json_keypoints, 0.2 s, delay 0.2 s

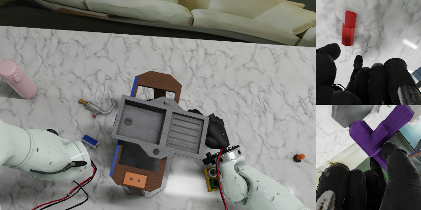R 472 -91 142, 13 99 0, -99 13 0, 21, tips 18 -134 185, 13 -161 183, -10 -138 116, 10 -132 107, 20 -121 92. L 371 315 53, 12 -23 -97, 30 94 -18, 39, tips -9 130 194, -4 179 199, -10 135 108, 3 134 100, 19 124 93. Camera 168 -31 1122, 34 3 -94, 8 -100 0
{"right": {"points": [456.4, -209.8, 141.7, 492.2, -93.5, 141.8, 451.9, -88.2, 141.8], "thumb": [18.0, -134.0, 185.4], "index": [12.6, -161.3, 183.2], "middle": [-10.3, -138.0, 115.9], "ring": [10.5, -132.5, 107.2], "little": [20.1, -121.2, 92.2]}, "left": {"points": [356.5, 342.8, 168.4, 380.0, 343.1, 47.1, 362.3, 287.5, 58.0], "thumb": [-8.7, 129.9, 193.9], "index": [-4.5, 179.3, 198.5], "middle": [-9.7, 134.7, 108.2], "ring": [3.0, 134.0, 100.4], "little": [19.4, 123.8, 92.5]}}

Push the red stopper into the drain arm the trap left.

{"right": {"points": [456.3, -209.9, 141.5, 481.9, -92.2, 141.6, 462.1, -89.6, 141.7], "thumb": [17.7, -134.2, 185.4], "index": [12.5, -161.5, 183.4], "ring": [10.4, -132.5, 107.1]}, "left": {"points": [361.3, 351.4, 171.1, 385.3, 341.3, 49.9, 350.2, 292.0, 62.8], "thumb": [-8.2, 130.4, 193.8], "index": [-4.0, 178.7, 198.3]}}
